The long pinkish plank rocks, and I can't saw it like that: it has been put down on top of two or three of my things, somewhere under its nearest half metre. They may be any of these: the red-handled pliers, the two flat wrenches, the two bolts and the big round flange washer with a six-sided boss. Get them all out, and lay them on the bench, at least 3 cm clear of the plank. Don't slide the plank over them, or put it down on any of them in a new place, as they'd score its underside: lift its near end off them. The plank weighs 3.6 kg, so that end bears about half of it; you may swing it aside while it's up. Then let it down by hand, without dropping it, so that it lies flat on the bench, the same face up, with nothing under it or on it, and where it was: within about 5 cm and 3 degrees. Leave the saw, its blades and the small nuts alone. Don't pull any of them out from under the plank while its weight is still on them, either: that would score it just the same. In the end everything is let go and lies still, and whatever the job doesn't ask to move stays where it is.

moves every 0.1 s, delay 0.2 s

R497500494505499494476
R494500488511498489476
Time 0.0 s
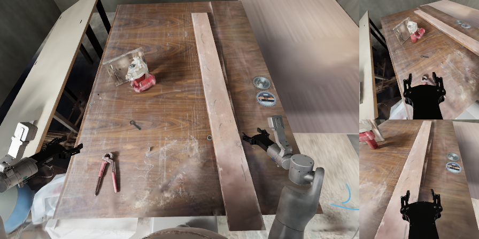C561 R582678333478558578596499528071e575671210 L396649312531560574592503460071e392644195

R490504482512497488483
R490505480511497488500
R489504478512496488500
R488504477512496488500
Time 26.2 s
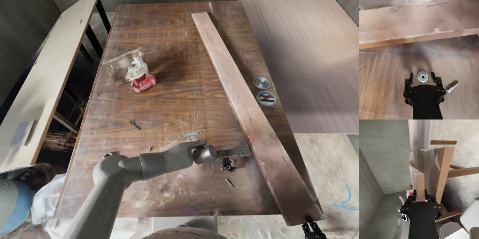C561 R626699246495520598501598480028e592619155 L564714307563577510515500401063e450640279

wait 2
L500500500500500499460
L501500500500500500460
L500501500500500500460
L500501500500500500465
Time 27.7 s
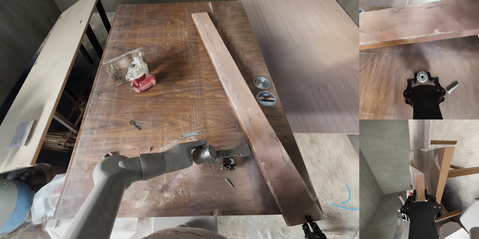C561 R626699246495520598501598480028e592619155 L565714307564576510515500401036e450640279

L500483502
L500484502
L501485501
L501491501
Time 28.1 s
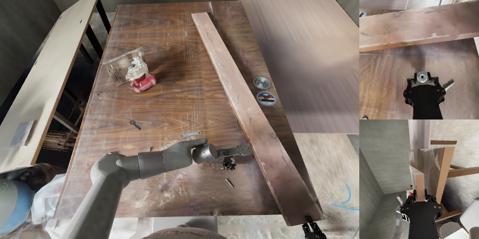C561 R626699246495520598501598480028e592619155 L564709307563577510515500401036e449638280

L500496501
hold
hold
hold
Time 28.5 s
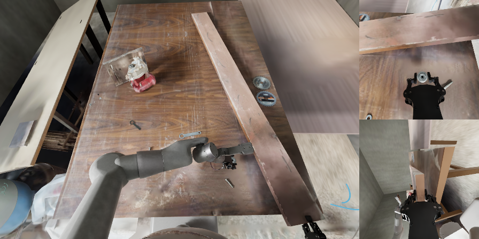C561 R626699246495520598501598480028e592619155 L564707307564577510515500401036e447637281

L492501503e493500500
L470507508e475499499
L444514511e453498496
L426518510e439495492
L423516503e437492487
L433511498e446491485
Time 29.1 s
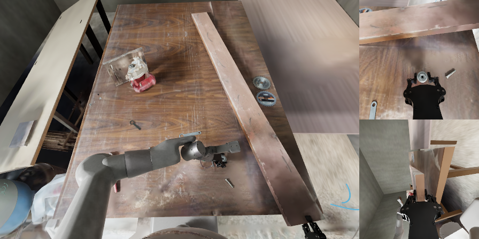C561 R626699246495520598501598480028e592619155 L550710310564576510515500401036e436637280

L456506496e465493488
L482502497e485497494
L497499498
hold
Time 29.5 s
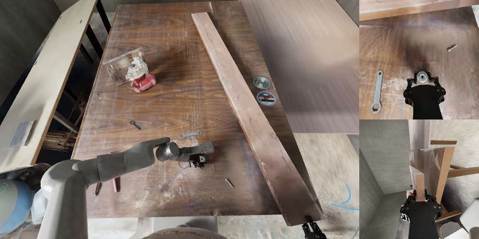C561 R626699246495520598501598480028e592619155 L527714310563577510516500401036e417634276

hold
hold
L500499500500500500516
L500498500500500500516
L499493500500500500515
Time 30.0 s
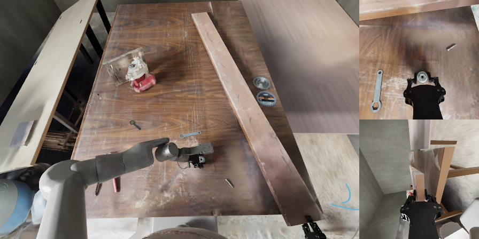C561 R626699246495520598501598480028e592619155 L527713310564577510515500401036e416634276

L497488500500500500505
L497485501
L497485500
L497485500
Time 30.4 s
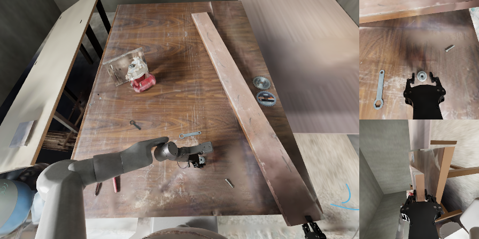C561 R626699246495520598501598480028e592619155 L526710310564577510515500401051e415633276

L496486500
L496486500
L497489500
L499495500
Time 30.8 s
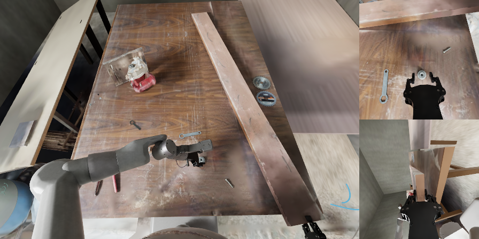C561 R626699246495520598501598480028e592619155 L525704310564577510515500401051e413630276

hold
hold
hold
L506501497500502500500e505501503
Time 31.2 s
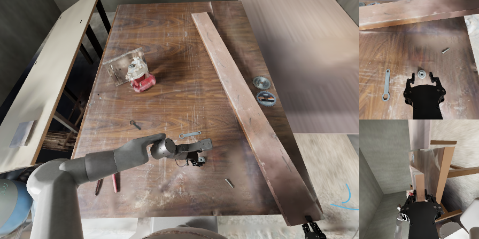C561 R626699246495520598501598480028e592619155 L525702310564576510515500401051e414629276

L523500489500510500500e518501510
L543500477500519500500e535501518
L555499468501526500500e549500521
L557501460501530502500e558498521
L551501457502531504500e561496517
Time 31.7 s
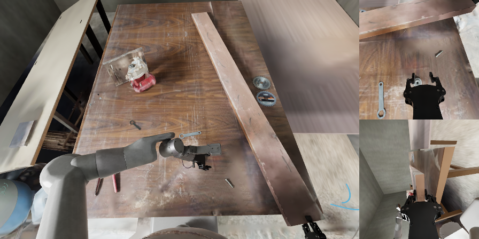C561 R626699246495520598501598480028e592619155 L536702303564577497496500400051e422629280

L540501459502529505500e557494512
L528502468502523505500e547493506
L516502481502514504500e531495503
L507501493501506502500e513498501
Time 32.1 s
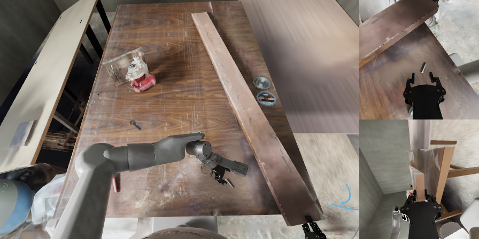C561 R626699246495520598501598480028e592619155 L553703286554580474456500410051e443628285

hold
hold
hold
hold
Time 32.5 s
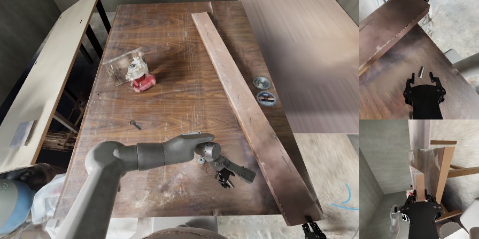C561 R626699246495520598501598480028e592619155 L556703282549582470448500414051e450627285

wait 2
L503512499e504507497
L508533496e513520491
L509540491e515524488
L505524492e509514493
L501507497
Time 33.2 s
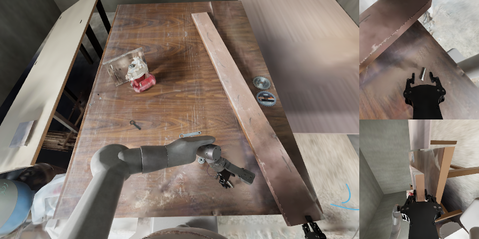C561 R626699246495520598501598480028e592619155 L558711282549582471448501415051e452631284

hold
hold
hold
L499504500500500500460
L499508500500500500460
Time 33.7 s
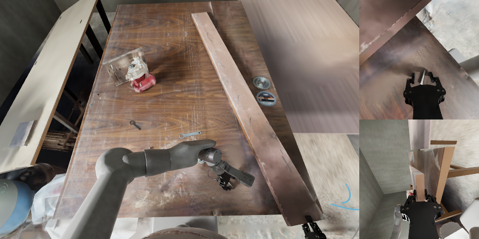C561 R626699246495520598501598480028e592619155 L559714281549582470448500414051e454634282

L500507500500500500460
L499505498500500501478
L498503499500500501492
L498502499500500501495
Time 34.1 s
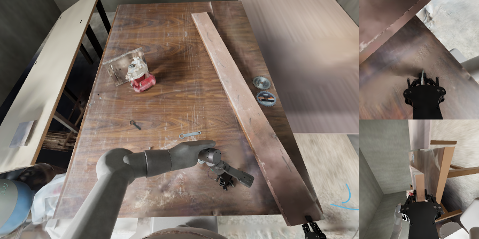C561 R626699246495520598501598480028e592619155 L559716281550581470448501415006e455634282

L498502499500500501495
L498503499500500501495
L498502499
L498502499
L498496500
L498490500
L499486501
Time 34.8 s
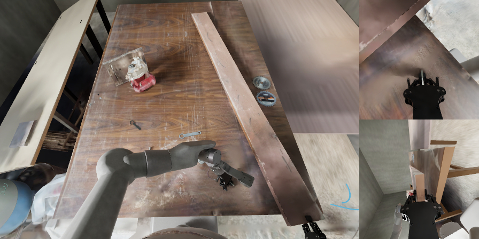C561 R626699246495520598501598480028e592619155 L559716280549582470448500415006e454634282

L500485501
L500484501
L500484501e495499501
L500487502e495501500
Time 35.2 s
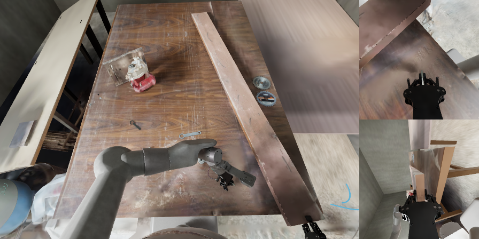C561 R626699246495520598501598480028e592619155 L559711280549582470448500415006e453632283

L500493500
L499498500
hold
hold
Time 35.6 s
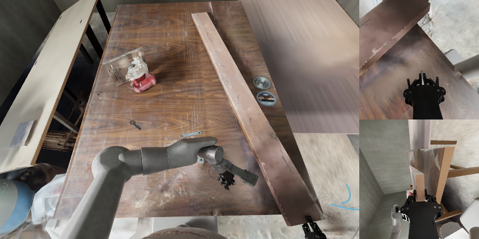C561 R626699246495520598501598480028e592619155 L559707280549582470448500415006e451632283

hold
L491503502e491501500
L467511503e470503499
L440519501e446503496
L425522496e434502490
L431517490e439499486
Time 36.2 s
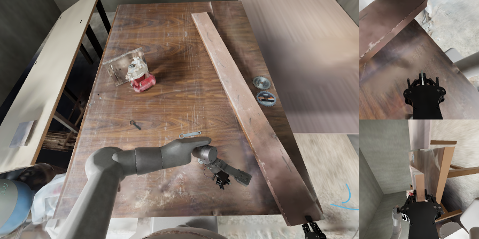C561 R626699246495520598501598480028e592619155 L550709281549582470448501415006e444632283

L454510489e459498488
L480504494e482499494
L496500497
hold
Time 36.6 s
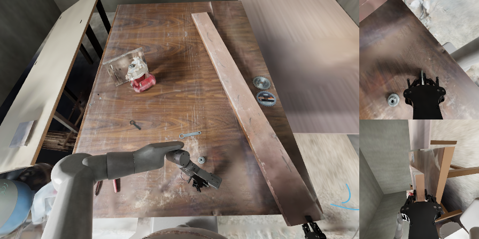C561 R626699246495520598501598480028e592619155 L528715279549582471448500414006e424632280

hold
hold
hold
L500499500500500500540
L500498500500500500540
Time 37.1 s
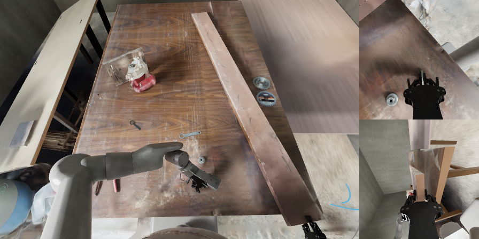C561 R626699246495520598501598480028e592619155 L527715279549582470448500415006e423632279

L499493501500500500534
L498488502500500500516
L498485503
L497484503
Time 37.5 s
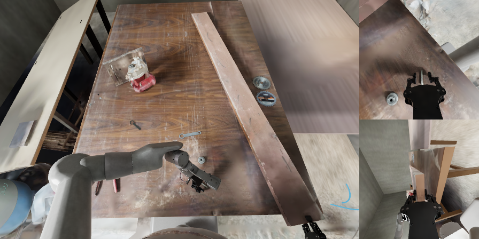C561 R626699246495520598501598480028e592619155 L527713279549582470448500415043e423632279

L497484503
L498485503
L498485502
L498489502
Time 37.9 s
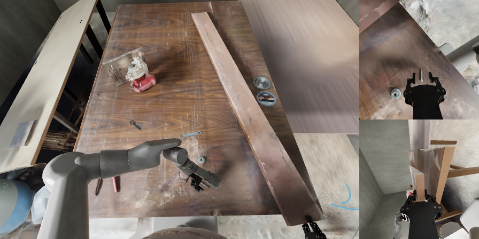C561 R626699246495520598501598480028e592619155 L526707279549582470448500415046e421629280

L499495502
hold
hold
hold
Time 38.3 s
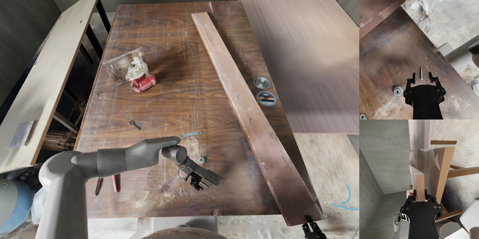C561 R626699246495520598501598480028e592619155 L525704280549582470448500415046e420627280

R486500498
R471500495500502500490
R462501492
R462502490499503501490
R463503490499503500490e464500484
R463504489499503501490e461502485
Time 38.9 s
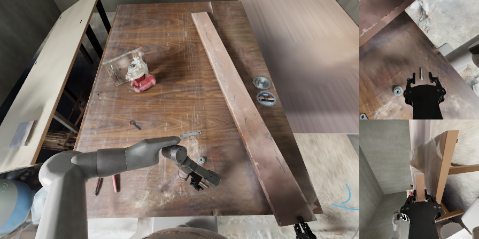C561 R616699245497520598502598480027e586617152 L525703280549582470448500415046e420627280

R466504490500504501490
R465505491500504500490
R463506491499503501490
R463507491500503501490
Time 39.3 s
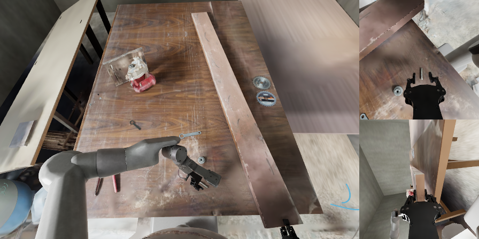C561 R601700243501519598501598481027e574617147 L525703280549582470448500415046e420627280

R462508491500503501490e475499496
R463508492500503501490
R464510493500503501490
R464512494500503501490
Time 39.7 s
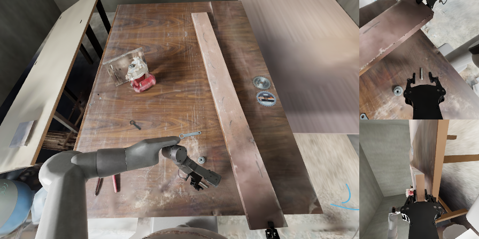C561 R586702241505519598500598481027e564618146 L525704280549582470448500415046e420627280

R468511495e498503501
R476513495500502501490e507506502
R481515496
R483515496500500501490
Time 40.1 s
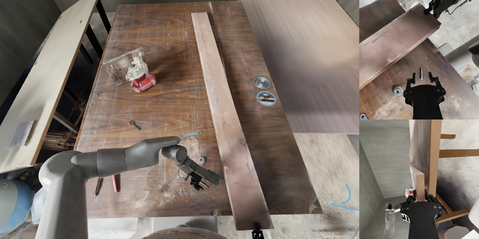C561 R576706240508518598500598482027e560619146 L525704280549582470448500415046e420627280

R485513497
R488508497e511505503
R492508497e516505503
R494508498500499501490
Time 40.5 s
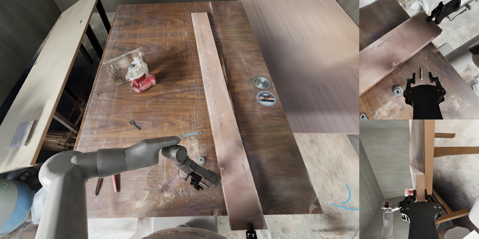C561 R572710239509517598499598483028e561623147 L525704280549582470448500415046e420627280

R494509498
R494508498
R494508498e508507504
R494509498500499500490e509507504
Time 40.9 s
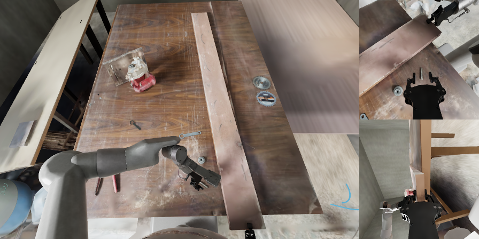C561 R571713239510517598499599483028e564625148 L525704280549582470448500415046e420627280

R493507498
R494506498
R494506498
R494506498
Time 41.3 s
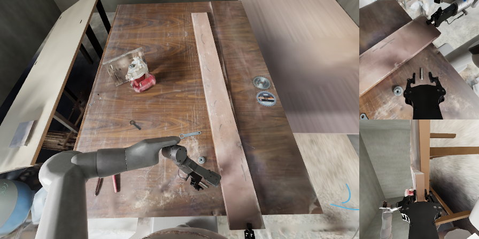C561 R571714239510515598499599485027e567627149 L525704280549582470448500415046e420627280

R494506498
R494506498
R494506498
R494506498
R494506498
R494506498
R494506498
R494506498
R494506498
R494506498
R494506498498499501533
R494506498498499501533
R494507497498499501529
R494509493497499501510
R494510492496499501500
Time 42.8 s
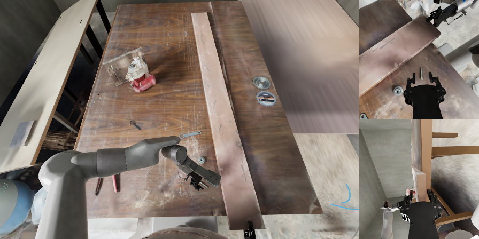C561 R571713240510513599499599487054e567628149 L525704280549582470448500415046e420627280

R494511492495499500500
R494511492495499500500
R494510492496499501500
R494511492496499501500
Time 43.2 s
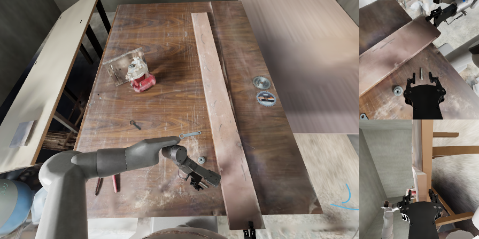C561 R571713241510512599499599488059e567628149 L525704280549582470448500415046e420627280

R494511492495499501500
R494511482495499500500
R493510474496499500500
R493513470495499501500
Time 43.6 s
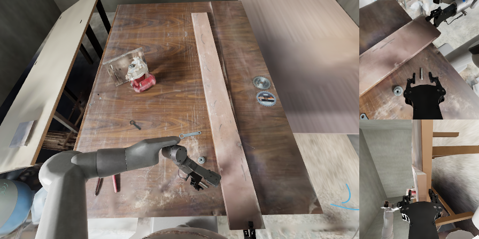C561 R571712240509512599499599488059e567628149 L525704280549582470448500415046e420627280

R492512479495499501500
R493512481495500501500
R493511481495500501500
R493512480494499501500e504495499
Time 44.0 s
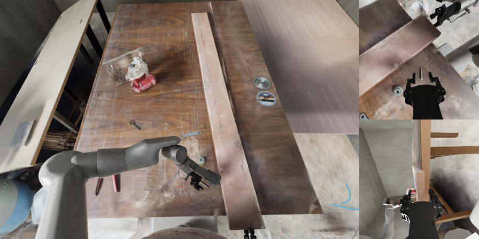C561 R571712235509511599499599489059e567627149 L525704280549582470448500415046e420627280

R493511482495499501500e505496499
R493511483495499500500
R493511484495499500500
R493510484495499501500
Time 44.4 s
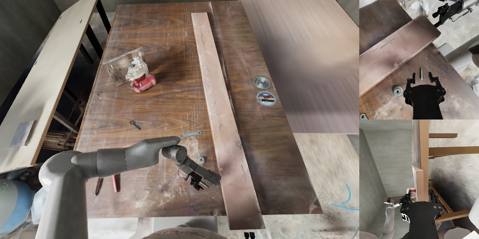C561 R571713231510512599499599488059e567626148 L525704280549582470448500415046e420627280

R493510484495499501500
R493510486495499501500
R493511489495499501500
R493511490495499501500
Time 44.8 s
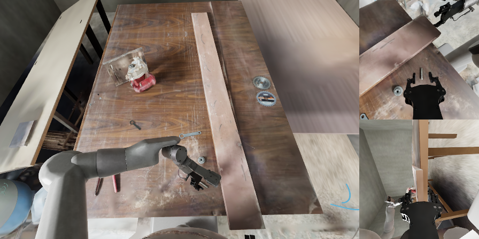C561 R571712229510512599500599488059e567625148 L525704280549582470448500415046e420627280

R493510490496499501500
R493510490496499501500
R493510491495499501500
R493510492495499501500
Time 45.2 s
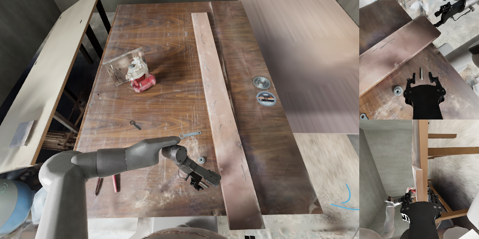C561 R571713228510512599500599488059e567625148 L525704280549582470448500415046e420627280

R493510492496499501500
R493510492496499501500
R493510492495499501500
R493510492495499501500
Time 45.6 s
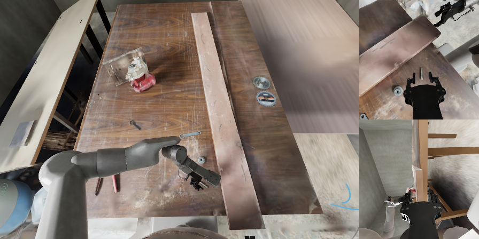C561 R571713228509512599499599488059e567625148 L525704280549582470448500415046e420627280

R493509492496499501500
R493510491496499501500
R493510491495499501500
R493510492495499501500
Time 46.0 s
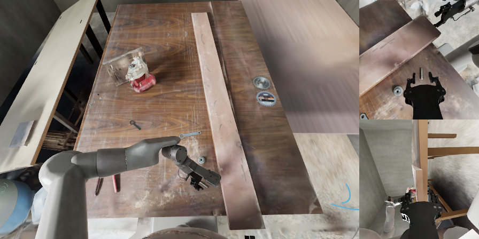C561 R571713228509512599499599488059e567625148 L525704280549582470448500415046e420627280

R493510492496499501500
R494510491496499501500
R494510492496499501500
R494510492495499500500
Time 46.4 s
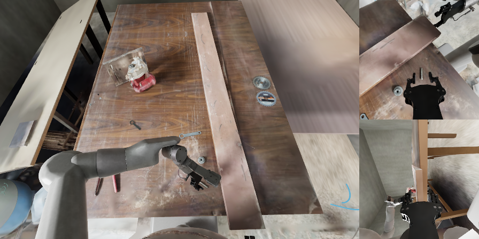C561 R570713228509512599499599488059e567625148 L525704280549582470448500415046e420627280

R494510492495499500500
R493509492496499501500
R493509491496499501500
R494510491495499501500
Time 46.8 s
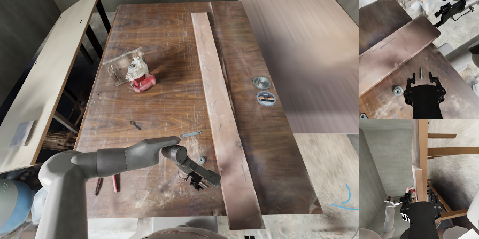C561 R570713228509512599499599488059e567625148 L525704280549582470448500415046e420627280

R494510491495499501500
R494510491496499501500
R494509492496499501500
R494510492495499500500
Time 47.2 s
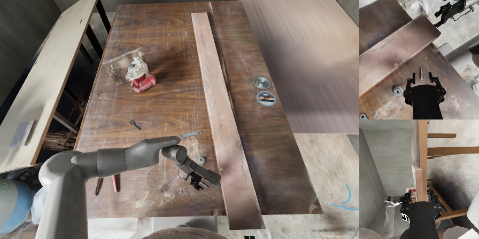C561 R570713228509512599499599488059e567625148 L525704280549582470448500415046e420627280

R494510492495499500500
R494510492496499501500
R494510492496499501500
R494510492495499501500
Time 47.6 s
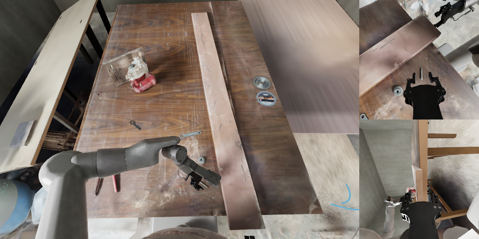C561 R570713228509512599499599488059e567625148 L525704280549582470448500415046e420627280

R494510492495499501500
R494509491496499501500
R494509491496499500500
R494510491495499500500
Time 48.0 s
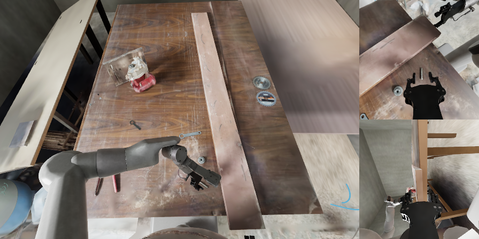C561 R570713228509512599499599488059e567625148 L525704280549582470448500415046e420627280

R494510492495499501500
R494510492496500501500
R494510491496500501500
R494510492495499501500
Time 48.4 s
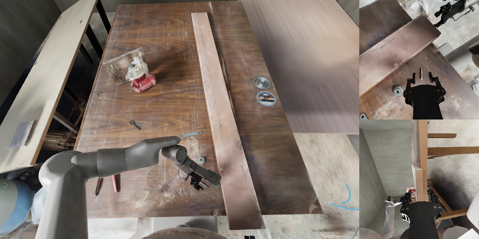C561 R570713228509512599499599488059e567625148 L525704280549582470448500415046e420627280

R494510492495499501500
